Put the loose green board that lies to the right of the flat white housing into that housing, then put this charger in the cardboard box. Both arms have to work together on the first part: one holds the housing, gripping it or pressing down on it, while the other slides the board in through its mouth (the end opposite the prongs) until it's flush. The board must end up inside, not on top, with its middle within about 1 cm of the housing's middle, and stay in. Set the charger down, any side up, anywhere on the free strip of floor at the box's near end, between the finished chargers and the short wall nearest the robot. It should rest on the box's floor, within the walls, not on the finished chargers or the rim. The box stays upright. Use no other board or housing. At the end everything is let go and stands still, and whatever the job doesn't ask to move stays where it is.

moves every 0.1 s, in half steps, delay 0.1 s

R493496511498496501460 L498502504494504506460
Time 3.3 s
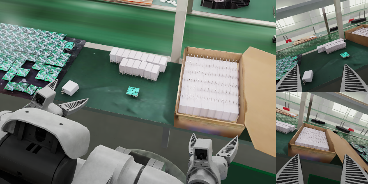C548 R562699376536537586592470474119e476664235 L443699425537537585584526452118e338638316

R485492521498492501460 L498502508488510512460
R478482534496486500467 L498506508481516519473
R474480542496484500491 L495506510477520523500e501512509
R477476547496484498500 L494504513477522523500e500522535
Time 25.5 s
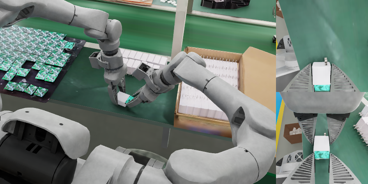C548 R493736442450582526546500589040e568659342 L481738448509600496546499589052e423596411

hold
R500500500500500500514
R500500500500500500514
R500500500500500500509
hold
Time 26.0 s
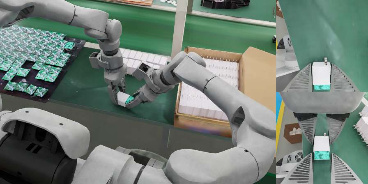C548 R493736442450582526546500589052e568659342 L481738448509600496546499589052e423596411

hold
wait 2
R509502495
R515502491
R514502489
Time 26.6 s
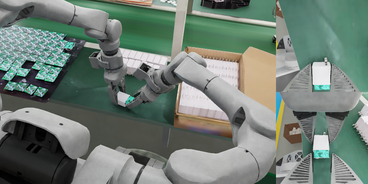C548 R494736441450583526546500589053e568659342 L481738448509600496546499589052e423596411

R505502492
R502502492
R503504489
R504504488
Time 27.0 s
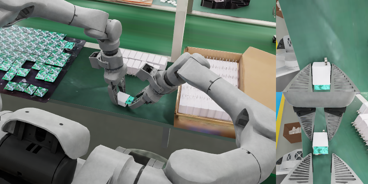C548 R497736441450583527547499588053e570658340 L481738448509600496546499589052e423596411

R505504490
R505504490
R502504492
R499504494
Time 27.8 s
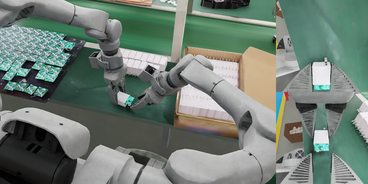C548 R498736439450582526546500589053e571658339 L481738448509600496546499589052e423596411

hold
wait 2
R499500498500500500460
R499500498500500500460
R502502499500500500467
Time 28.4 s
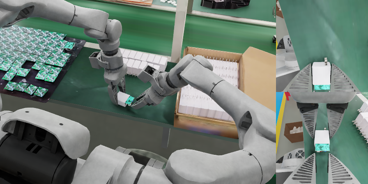C548 R498736439450582526546500589021e571658339 L481738448509600496546499589052e423596411

R503502501500500500491
hold
hold
hold
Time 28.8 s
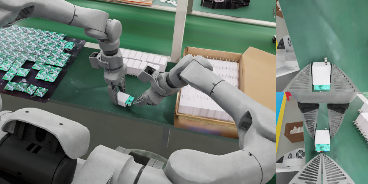C548 R497736439450582526545500589000e571658339 L481738448509600496546499589052e423596411

R499500503
R494500506
R485500509
R479500512
R479500512
R484500512
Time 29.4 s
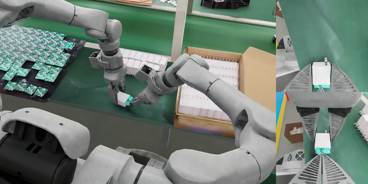C548 R494737440449582526545500589000e569659340 L481738448509600496546499589052e423596411

R491498508
R492498507
R493498509
R495498508
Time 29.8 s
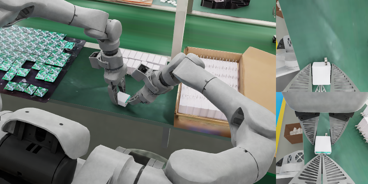C548 R491737441449582526545500589000e568659342 L481738448509600496546499589052e423596411

R499498505
R502498503
R505496501
R509496499
R512496497
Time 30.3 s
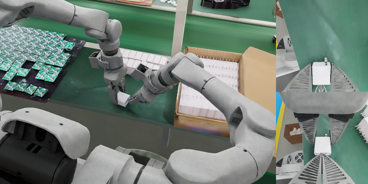C548 R491737442450582526545500589000e567659343 L481738448509600496546499589052e423596411

R512496497
R506496499
R500494500
R498494501
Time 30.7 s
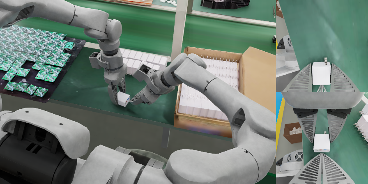C548 R493737441450583526546500589000e568659342 L481738448509600496546499589052e423596411

R498496501
R498496501
R498496501
R498496501
R498496501
R501496502
R501496502
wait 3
R509494495498500501540 L500500500500500500520
R518492491498500501540 L500500500500500500520
R520474490497490495540 L498476501500500500513
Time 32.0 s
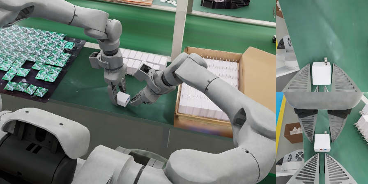C548 R495736440450583526546500589024e569658342 L481738448509600496546499589064e423596411

R515458491497478490540 L497450499
R515456505500474488534 L473444502
R508460509500476488517 L448452499
R504466507498478489505 L439458499
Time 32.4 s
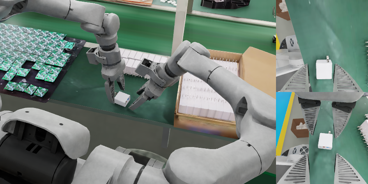C548 R497730437451586516532501595076e569651346 L478731446509599495546500589071e419591410

R500476507498478489500 L437466500e448460480
R499484510501480490500 L434474500e448466480
R495488508501478490500 L441474498
R499492505500486493500 L462480502
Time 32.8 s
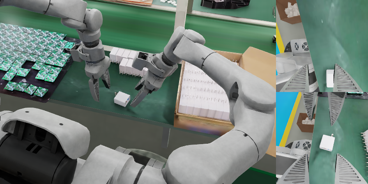C548 R497726438455589507518501598079e565645352 L463726444508600495546501589071e408584407

R497494507500486493500 L459482501
R499500505501480490500 L442482497
R494500506500478488500e471468529 L434480495
R496500505500486493500e481468523 L462482499e466480478
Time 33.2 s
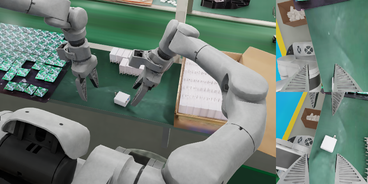C548 R496726438460592501505501600079e560642357 L451724443508600495546501589071e398582403

R490490511502480492500 L462482499e468482477
R490496511502472487500 L455480499
R491498508503480489500 L469484502
R490500506503478489500e468474521 L495488503
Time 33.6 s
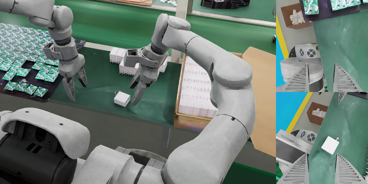C548 R494725439466594496491501600079e554638362 L442722442508600495545500589071e391579399

R493504504502470485500e454472525 L502494503
R481492511505464485500
R485496509505464485500
R488500507505466485500
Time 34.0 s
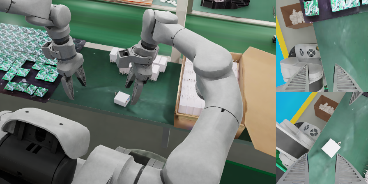C548 R492725439476597492470501596079e545634366 L441721442509600496545500589071e390579398

R488502507507466484500e451482515
R488502507508464486500e457478514
R479492512509464488500
R480496510511466487500
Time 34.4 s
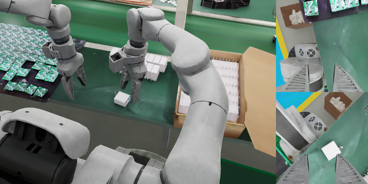C548 R490726440488599492448501585079e536632369 L442721442509600496546499589071e390579398

R488500507511464487500
R488500507511464487500
R488500507512466488500
R487500505510468489500e492468502
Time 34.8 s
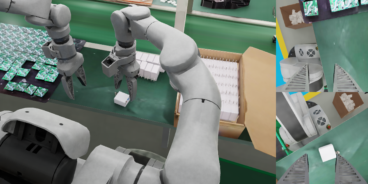C548 R487725442498600498429500570079e531629370 L442721442509600496546499589071e390579398

R491500505509472492500e492466502
R486492508510476494500
R494496506509478492500
R495500508509476492500
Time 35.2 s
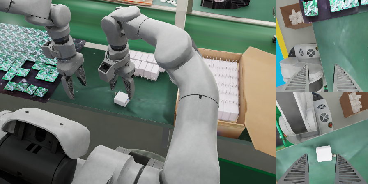C548 R485726443503600504417500556079e530624371 L442721442509600496546499589071e390579398

R496500505507480496500
R498500501505486497500
R504500502502494496500
R504500502
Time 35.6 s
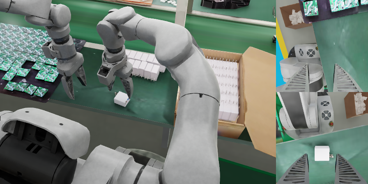C548 R483725443505599509411500546079e530622371 L442721442509600496546499589071e390579398

R504502502
R505502501
R505502501
R504504500
R504504500
R504504500
R504504500
R504504500
R504504500
R503502501
hold
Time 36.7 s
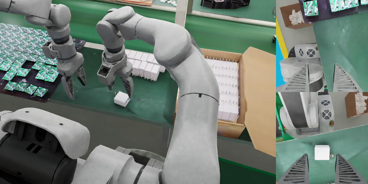C548 R484725444505599509411501546079e530622371 L442721442509600496546499589071e390579398

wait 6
R501520502
R501536502
R497540499
R496524500
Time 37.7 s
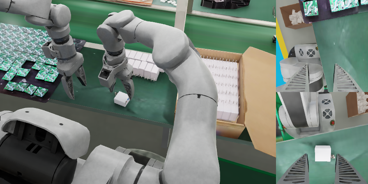C548 R484730444506599509411501546079e529624371 L442721442509600496546499589071e390579398

R497520499
R497520499
R497520499
R498516501
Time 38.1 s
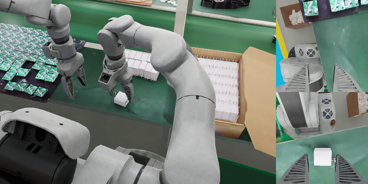C548 R484734444506599509411501545079e528627371 L442721442509600496546499589071e390579398

R498512501
R498512501
R499512503
R498512501
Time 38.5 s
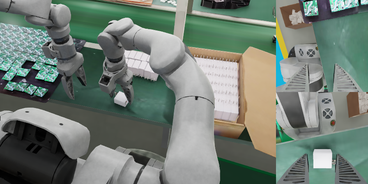C548 R484736444506599509411501546079e528629371 L442721442509600496546499589071e390579398

R498510501
R498506501
hold
hold
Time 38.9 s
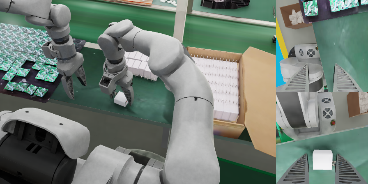C548 R484738444506599509411501546079e527630371 L442721442509600496546499589071e390579398

hold
R498500501501498502495
R500500500500498500495
R502498499500500500490
R501498502500500500490
R501498502500500500490
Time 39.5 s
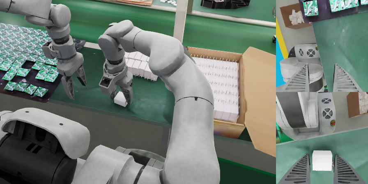C548 R484738444505599509411501545067e528630371 L442721442509600496546499589071e390579398

R501498502500500500490
R500500500500500500490
R500500500500500500490
R500500500500500500490
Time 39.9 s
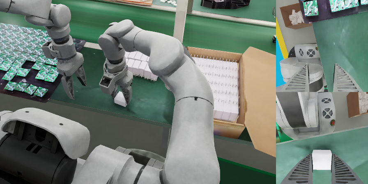C548 R484738444505599509411501545054e527630371 L442721442509600496546499589071e390579398

R500500500500500500490
R500500500500500500495
R500500500500500500495
R500500500500500500495
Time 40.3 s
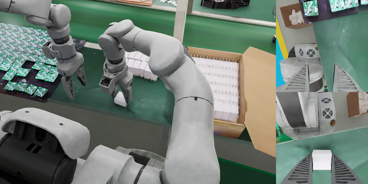C548 R484738444505599509411501545053e528630371 L442721442509600496546499589071e390579398

R500500500500500500505
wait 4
R500480500
R500458500
R515430493
R532416488501498502500
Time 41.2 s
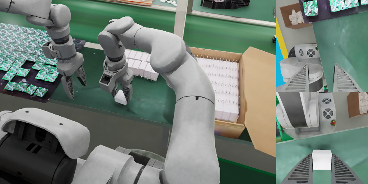C548 R485733443506599509410501544053e530626370 L442721442509600496546499589071e390579398

R564418482503496501500
R582426474500494500500
R581442475500494500500
R568454478
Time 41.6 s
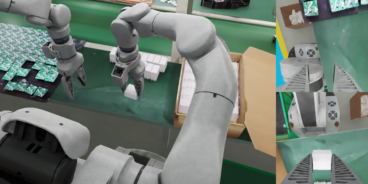C548 R497720438505599509409501540053e543612367 L442721442509600496546499589071e390579398

R562458479503496501500
R540472490
R541478487500496500500
R555478479500494500500e535466472
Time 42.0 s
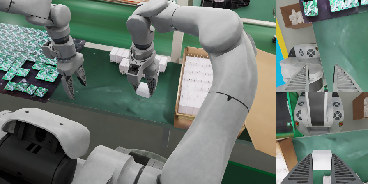C548 R508714434505599510407501538053e553605362 L442721442509600496546499589071e390579398

R567476476500494500500e544462464
R539478488
R541486487501496502500
R555492479501494502500
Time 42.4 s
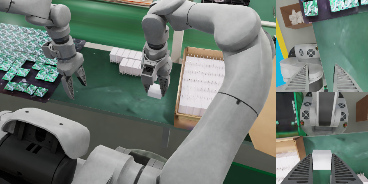C548 R518711430505599509406501534053e559600357 L442721442509600496546499589071e390579398

R568490473500494500500
R539490484
R539494484500498500500
R555498479500494500500
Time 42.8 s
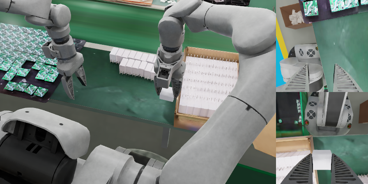C548 R529710426505599510405502531053e566599351 L442721442509600496546499589071e390579398

R568498473501494502500e545510459
R539496484e532510472
R535496481501498502500
R551498476500494500500
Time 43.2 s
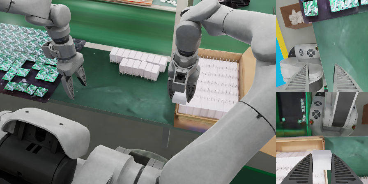C548 R540710422505599510404502528053e573600345 L442721442509600496546499589071e390579398

R559498474500494500500
R539496484
R531496486499498503500
R532496488499496503500e518514480
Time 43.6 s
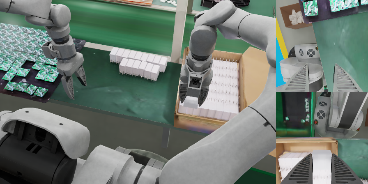C548 R550710418505599510403502524053e577601340 L442721442509600496546499589071e390579398

R533498489e518514480
R523500488
R518498491501498502500
R513498495
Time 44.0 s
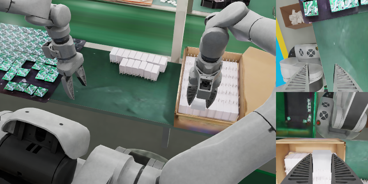C548 R556711416504599510403502523053e580603337 L442721442509600496546499589071e390579398

R509498495
R506496499
R506496499500498500500
R508496498
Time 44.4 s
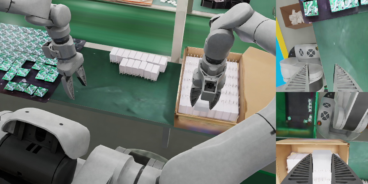C548 R558711414504599510402501522053e581603335 L442721442509600496546499589071e390579398

R508496498
R506496499
R501496502
R499496503
